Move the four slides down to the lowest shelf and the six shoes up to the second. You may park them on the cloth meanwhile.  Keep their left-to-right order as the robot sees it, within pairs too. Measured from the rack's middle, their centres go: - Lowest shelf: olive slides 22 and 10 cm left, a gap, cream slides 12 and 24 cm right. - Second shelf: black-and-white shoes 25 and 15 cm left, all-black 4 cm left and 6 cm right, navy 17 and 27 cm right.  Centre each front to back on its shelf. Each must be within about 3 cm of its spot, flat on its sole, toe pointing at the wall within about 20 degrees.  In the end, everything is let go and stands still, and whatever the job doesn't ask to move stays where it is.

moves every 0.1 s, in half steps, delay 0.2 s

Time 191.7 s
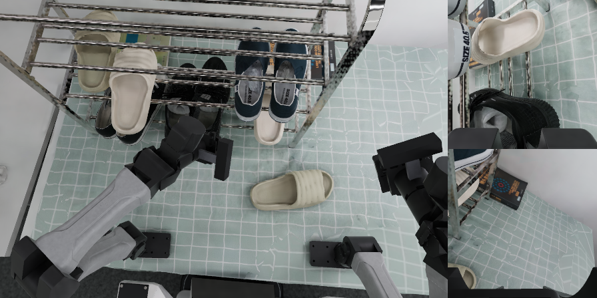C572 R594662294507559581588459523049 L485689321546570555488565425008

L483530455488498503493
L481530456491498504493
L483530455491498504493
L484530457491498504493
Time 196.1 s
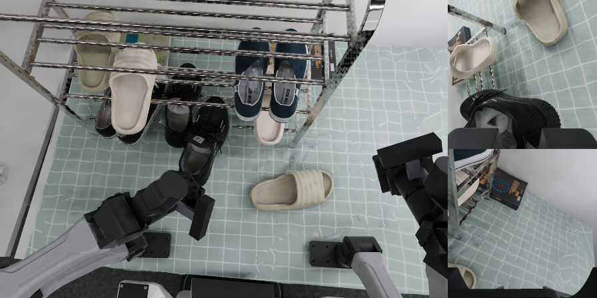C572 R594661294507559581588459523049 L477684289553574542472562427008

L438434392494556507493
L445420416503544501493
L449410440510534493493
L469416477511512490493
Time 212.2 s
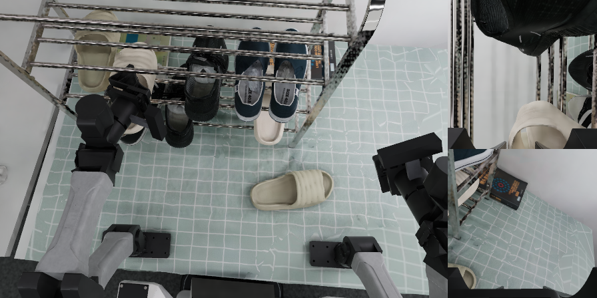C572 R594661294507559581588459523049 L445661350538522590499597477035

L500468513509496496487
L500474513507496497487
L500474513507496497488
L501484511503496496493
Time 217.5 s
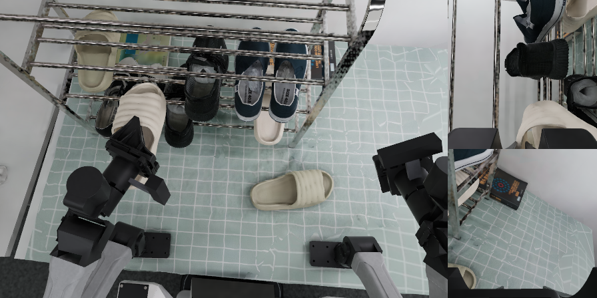C572 R594661294507559581588459523049 L454651311546516587498598483008

L550592414480542509493
L561596433482542509493
L578574474492532502493
L589546507503522492493
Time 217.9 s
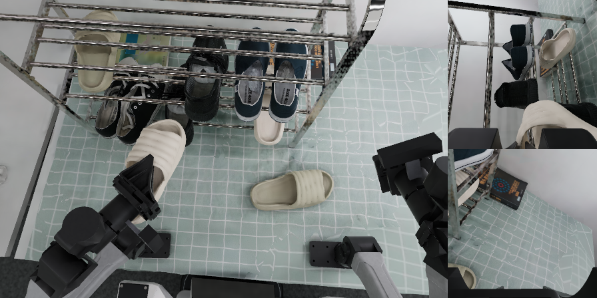C572 R594661294507559581588459523049 L463657292568520571493598479008

L579528536509502487493
L576514548514494482493
L571508548513490481493
L561506549513484481493
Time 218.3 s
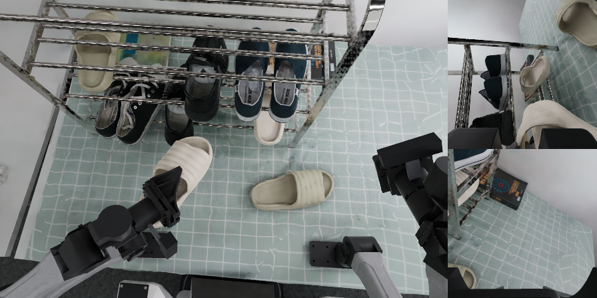C572 R594661294507559581588459523049 L477671291577527558485596476008

L547502548511482481493
L540504543510482484493
L524500533509486487493
L517498521509492491493
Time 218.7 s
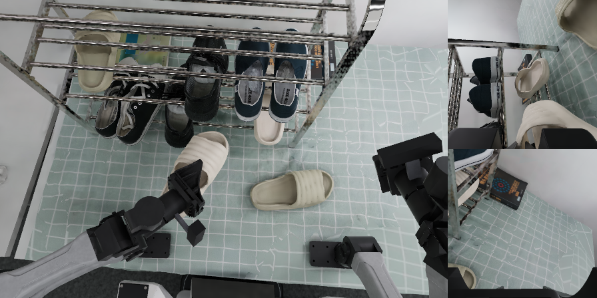C572 R594661294507559581588459523049 L487678297574527562485596475008

L505490511509496491493
L501484506509498491493
L499486503508500494493
L499492503506500495493
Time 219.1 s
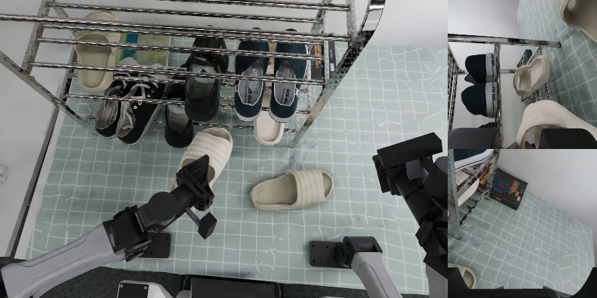C572 R594661294507559581588459523049 L490680300571527565486596476008

L499492503506500495493
L499492503506500495493
L498492501506500495493
L498494501506500495493
L498494501506500495493
L498494501506500495493
L498494501505500496493
L496494502505500496493
L496494502505500497493
L498494501505500497493
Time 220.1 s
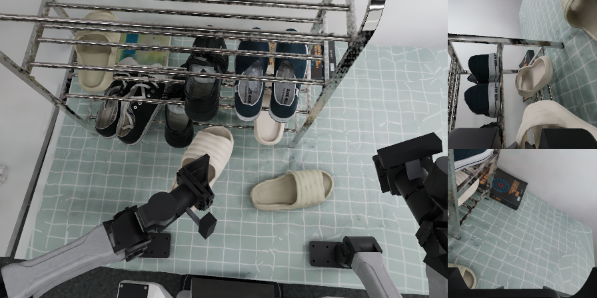C572 R594661294507559581588459523049 L490679301572526565487596476008

L500494500505500497493
L498494501505500497493
L496494502505500497493
L496496502
L496496502
L498496501
L498496501
L498496501
L498496501
L500496500
L500496500
L498496501
L498496501
L499490512507494492493
L499484521511488486493
L505490538512478483493
L512498549512472483493
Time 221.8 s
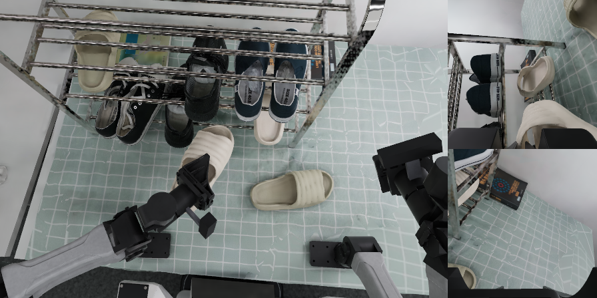C572 R594661294507559581588459523049 L490678301572523566490597477008

L515504559512468488493
L514496562515466484493
L514476567523468483493
L517452569530468479493
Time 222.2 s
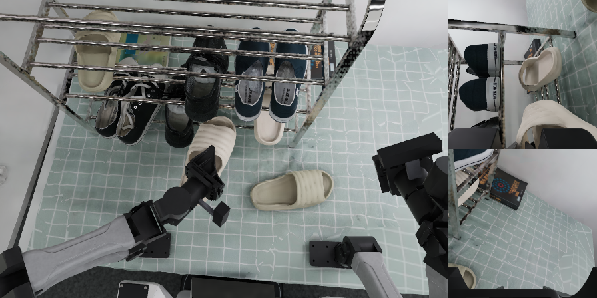C572 R594661294507559581588459523049 L494682308563522574491597479008

L516454567531468481493
L516454567532468483493
L517458565532472483493
L519468564530476484493
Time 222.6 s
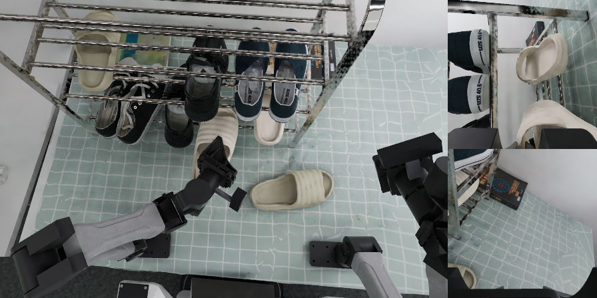C572 R594661294507559581588459523049 L498687317553517583494598484008

L519478568525480488493
L522482574523484492493
L528476578518492491493
L532472578514500493493
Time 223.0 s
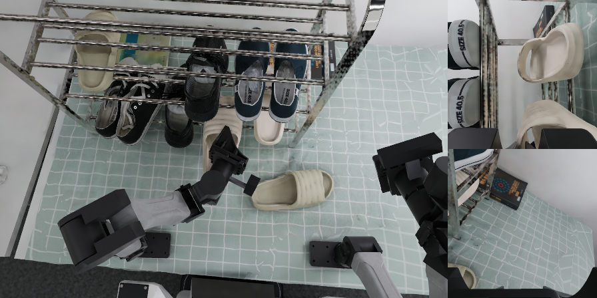C572 R594661294507559581588459523049 L503691326544510589496599491008

L529486570505504497493
L527506562495506504493
L522520547487506506493
L516534539481506507493
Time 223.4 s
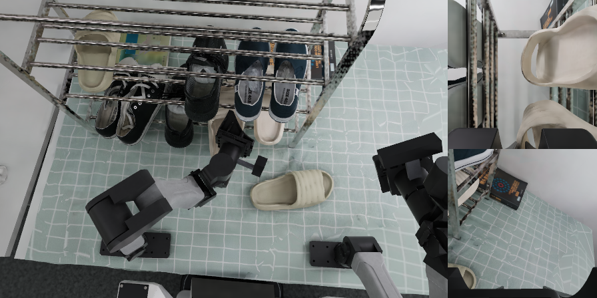C572 R594661294507559581588459523049 L506691338540506592499600494008

L511528528478504504493
L507518523478504501493
L505512515483504501493
L502504510490504502493
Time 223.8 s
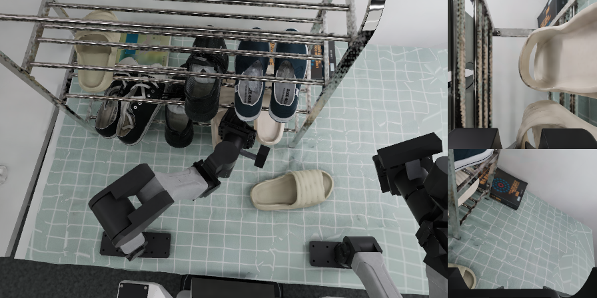C572 R594661294507559581588459523049 L507693343540512591498599488008

L501498506494504501493
L500496504
L500496504
L500496504
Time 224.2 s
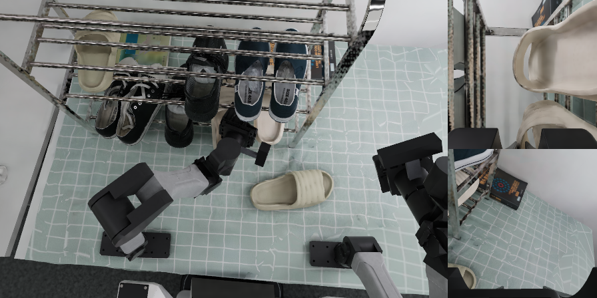C572 R594661294507559581588459523049 L508694344540515591498599485008

L500496504
L500496504
L502496504
L501496502
L499496503
L499494503
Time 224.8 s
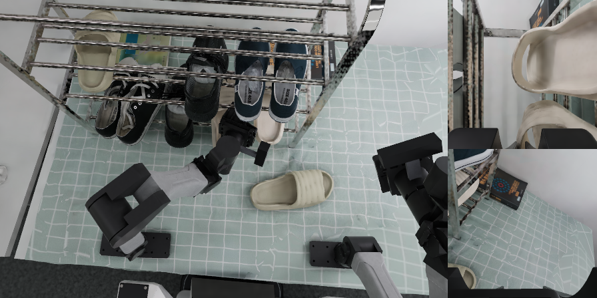C572 R594661294507559581588459523049 L508694344541517590497598482008

L501494502
L501494502
L498494501
L498494501
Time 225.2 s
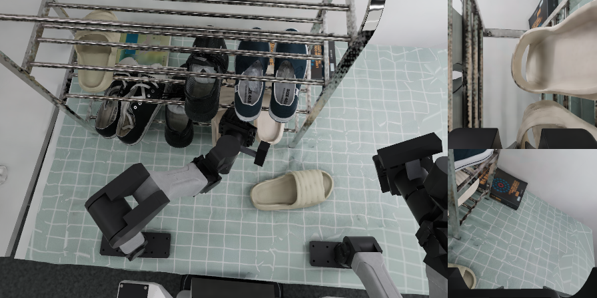C572 R594661294507559581588459523049 L508694344541518589497598482008

L498494501
L498494501
L500494500
L500494500
L498494501
L500494500
L500494500
L500494500
L500494500
L500494500
L498494501
L502494510504498498514
L508494516505500496511
L508494516505500496522
L506500513505500497508
L505508506504500498506
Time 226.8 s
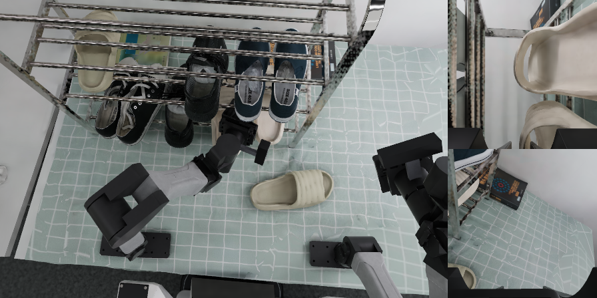C572 R594661294507559581588459523049 L508693345541517590498598482023

L506510504
L506510504
L506510504
L498514487501498502500
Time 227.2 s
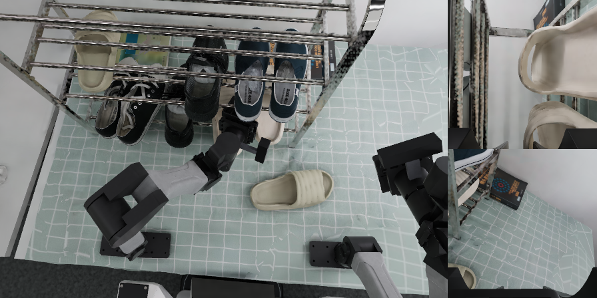C572 R594661294507559581588459523049 L508692346541516590499599483030

L490518469499496503500
L482532447494494507500
L475544428489492514500
L466550405481492520500
L457556390474492525500
L444562372468492531493
L438566359463492535493
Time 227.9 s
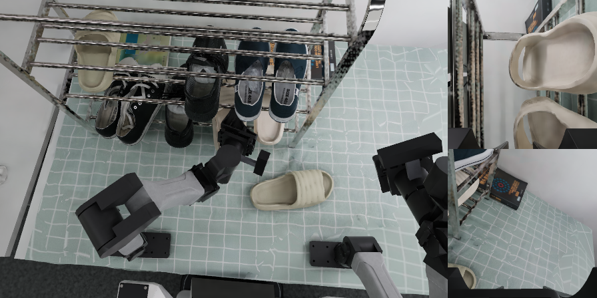C572 R594661294507559581588459523049 L507694336541522589495598478030

L444564363465494534487
L450562371468496531489
L457584405472496531495
L461604432477496531500
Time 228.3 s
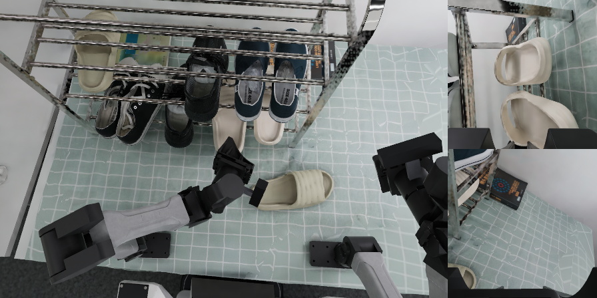C572 R594661294507559581588459523049 L505695315542536583488593466011

L475604470482496522500
L487598491484500514500
L501570515493504512500
L513540532498508510500
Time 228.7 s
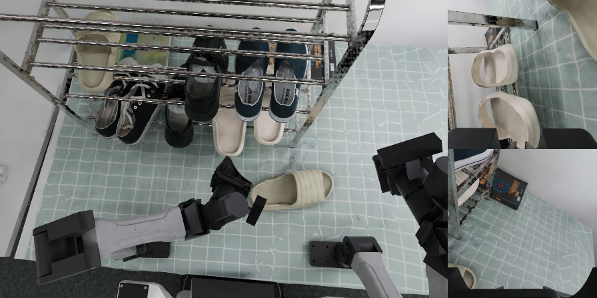C572 R594661294507559581588459523049 L503703305540547578482588456009

L520516546503508505500
L527504552505510502500
L531500552505510502500
L529502553504508500500
